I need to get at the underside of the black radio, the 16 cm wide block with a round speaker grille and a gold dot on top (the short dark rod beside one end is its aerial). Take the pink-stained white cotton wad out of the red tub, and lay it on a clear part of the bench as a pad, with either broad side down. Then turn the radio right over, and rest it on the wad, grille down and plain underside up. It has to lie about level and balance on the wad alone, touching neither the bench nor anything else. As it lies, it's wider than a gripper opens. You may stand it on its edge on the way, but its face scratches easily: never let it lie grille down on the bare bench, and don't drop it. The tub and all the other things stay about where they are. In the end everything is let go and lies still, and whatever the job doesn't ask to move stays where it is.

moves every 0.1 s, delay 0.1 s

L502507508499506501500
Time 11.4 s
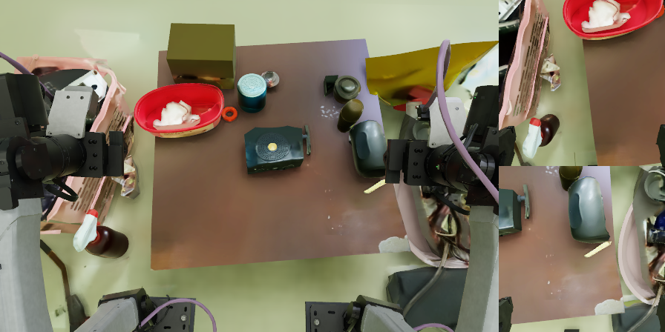C570 R567640305504590543600497497090 L434636307501588548600502494090

L505514516498511503500
L509526530497521506500
L514534540496529507500
L516537546496534508495
L517537548497537508495
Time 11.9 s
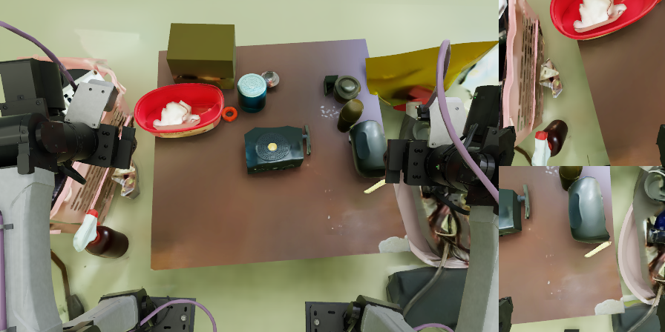C570 R567640305504590543600497497090 L436645315504591542597507476089

L517535548498538509494
L518531549499539508500
L518528550500539508500
L518527549500539508500
L518530547499539508495
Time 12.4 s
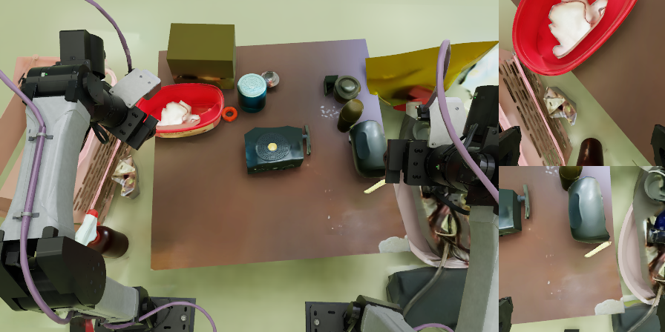C570 R567640305504590543600497497090 L441662334510595530576512436083

L518531545498539508495
L517532543497538508500
L517533540495538508500
L514530531494534507500
L512527522493530507500
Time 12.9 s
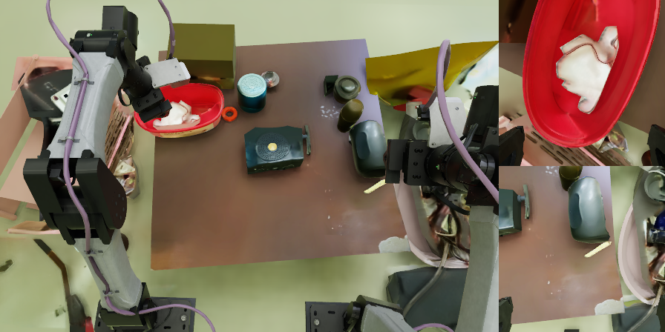C570 R567640305504590543600497497090 L446676355513596523539517409078

L508520508493522505500
L506513500493517504500
L505507493494511502500
L504504492495507501500
L504504490495504501500
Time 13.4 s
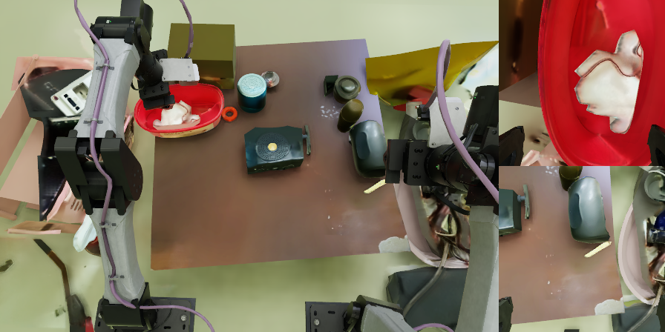C570 R567640305504590543600497497090 L448682363512598518517516403078

L504504492495503500500
L504504492495502500500
L504504494496502500500
L502504495497501500500
L501502497
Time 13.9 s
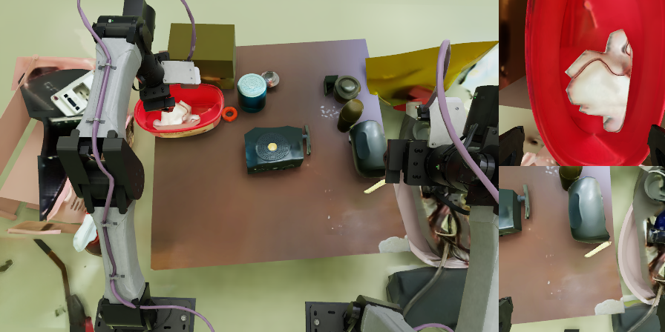C570 R567640305504590543600497497090 L449683361511598515514513402078

hold
hold
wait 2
L503515499498500506500
L506529497496501513500
L506531497496500513500
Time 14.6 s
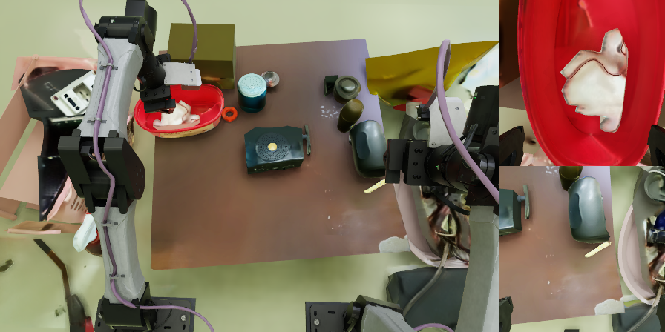C570 R567640305504590543600497497090 L449684360509599513512512401078

L504539499497499510500
L498541503500498506500
L493542506502497504500
L493539510503497503500
L494532512504497502500
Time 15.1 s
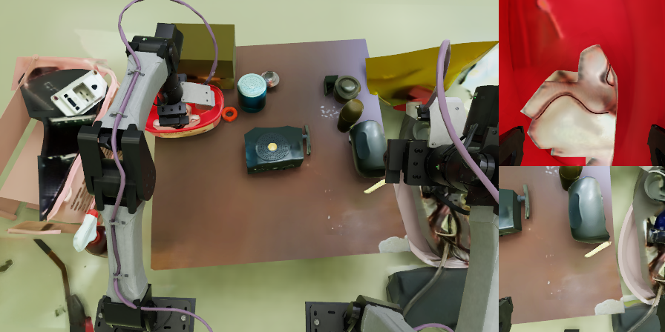C570 R567640305504590543600497497090 L453699357500600507507507400078

L495528511504497501500
L495519507503497501500
L496511505502497500500
L495505503501497500476
L495504502501497500476
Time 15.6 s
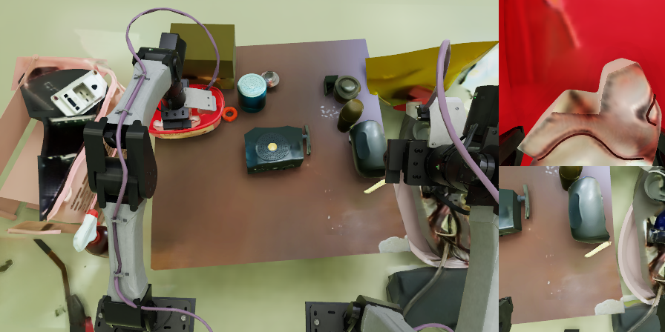C570 R567640305504590543600497497090 L453707360499600509507509401072

L496504501501497500487
L495504501500497500500
L496503500
L496502500
L498490499
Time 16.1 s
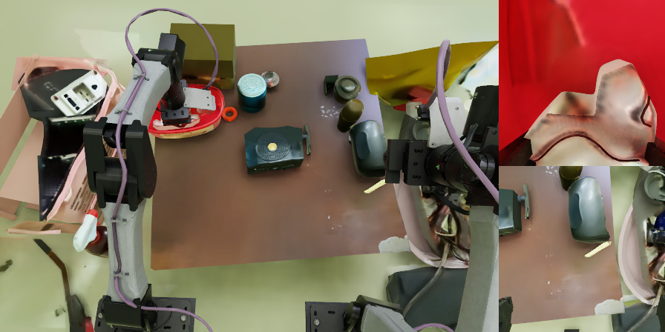C570 R567640305504590543600497497090 L452707360499599510509510401055

L499478497
L500463496
L501449497
L501438496
L501432493
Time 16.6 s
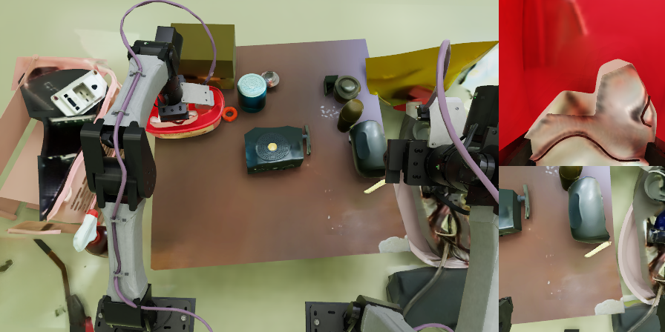C570 R567640305504590543600497497090 L452700361499600510510510401055

L501449489
L501469487
L501487486496500501500
L501488490
L501488494
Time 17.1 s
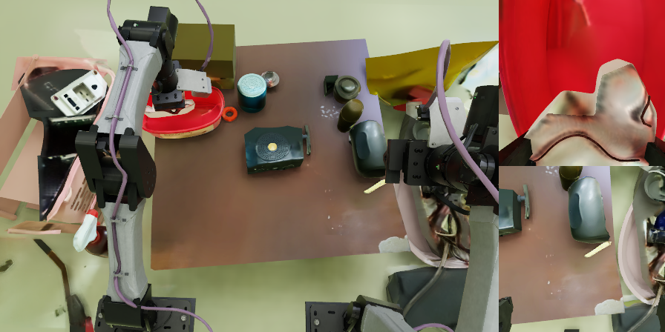C570 R567640305504590543600497497090 L451688360499600509511509401055

L501488497
L501488498
L501488500
L501488501503501500500
L501488502503501500500
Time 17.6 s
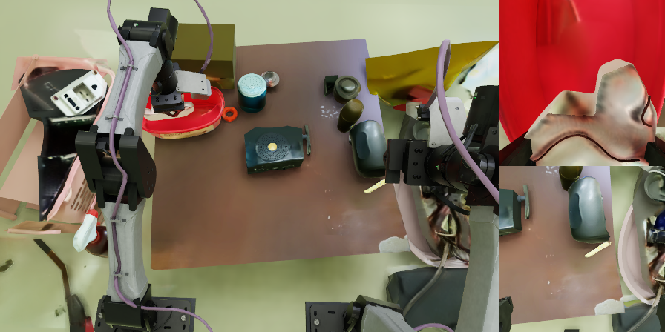C570 R567640305504590543600497497090 L451688358498600507511507401055

L501490502503501500500
L501494502
hold
hold
L501502501
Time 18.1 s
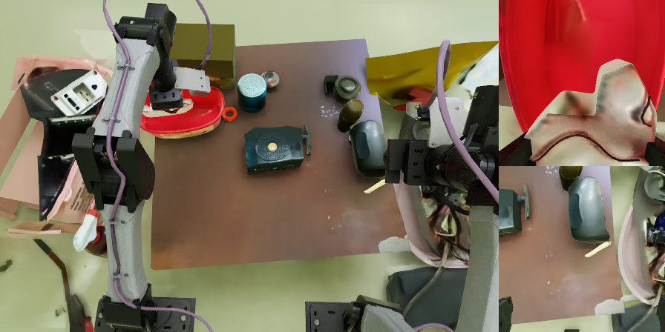C570 R567640305504590543600497497090 L451685359498600510511510401055

L501502500
L501502501
L501502500
L501502500
L501502500
L500502500
L500503499
L500502499
L500502499
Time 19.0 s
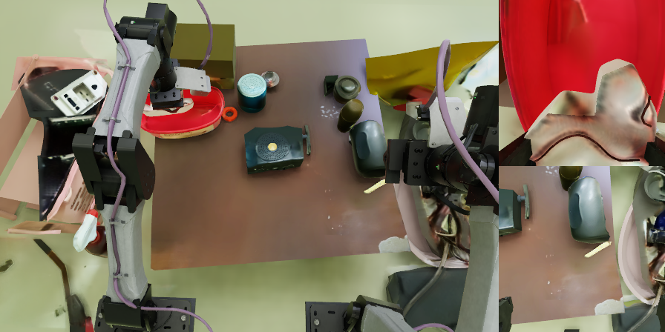C570 R567640305504590543600497497090 L451685359498599510511510401055

hold
hold
L504501488500498500500
L507500478
L515497461500496500500
L521490457504493499500
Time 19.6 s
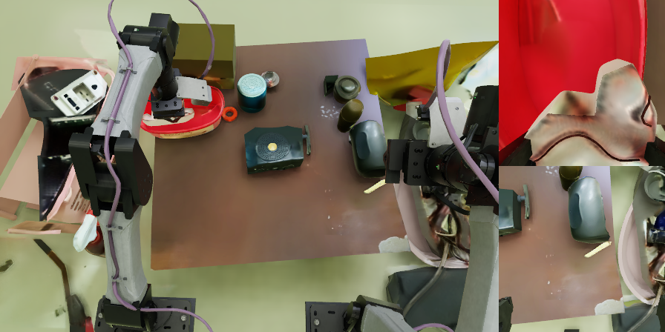C570 R567640305504590543600497497090 L452688352498600505510506401055

L523492452506491499500
L523497453506490499500
L520513460506490499500
L518527466505490499500
L514540473504490499500
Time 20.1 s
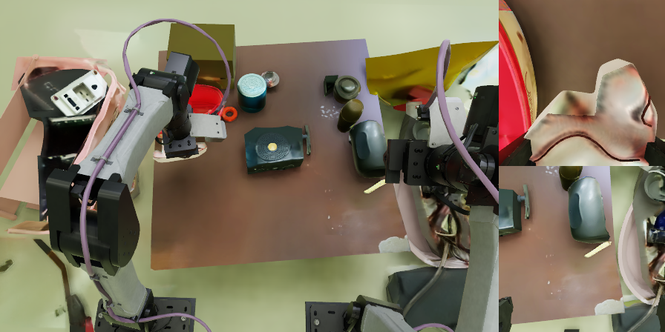C570 R567640305504590543600497497090 L461687328497600507515507401055

L513544481504491499500
L509538495505492499500
L506531505506494499500
L504522512507495498500
L502520511505496499500
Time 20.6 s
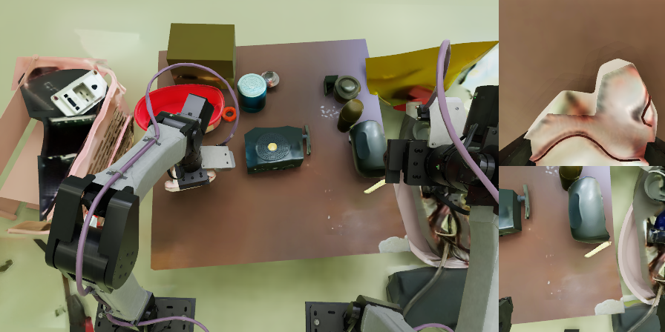C570 R567640305504590543600497497090 L465702318496600507520508402055

L501517507502497499500
L500515505
L500514502499497500532
L499514500498497501532
L498514498497497501517
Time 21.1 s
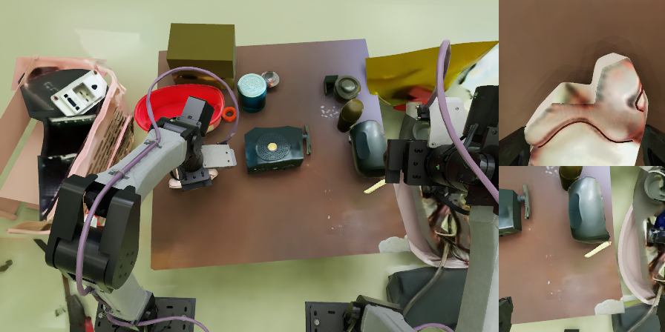C570 R567640305504590543600497497090 L465704321498599513521513403078

L498513498496498501500
L498513497496498501500
L498513497496498501500
L499510498497498501500
L499505500
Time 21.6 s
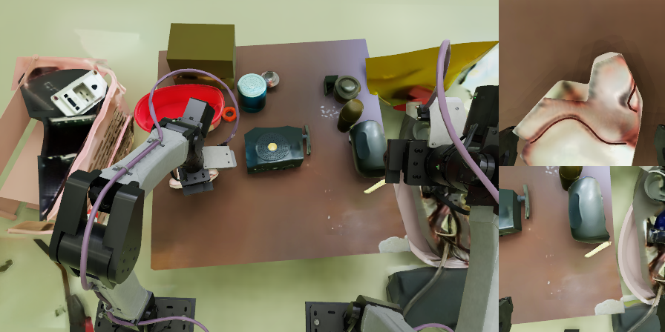C570 R567640305504590543600497497090 L465706320497599511522511403086

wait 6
L500498501
L500498501
L501498501
L501498501
hold
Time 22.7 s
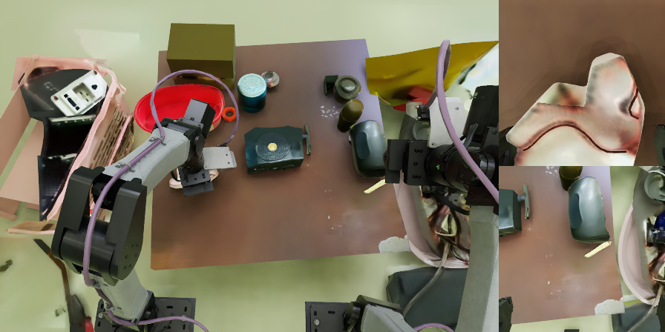C570 R567640305504590543600497497090 L465707320497599510523510403086

hold
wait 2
R496503503500497500500 L499488500
R492505506500493500500 L499477501
R483512514501485501489 L505461500503497497500
R474518522501477502489 L510450497506495495500
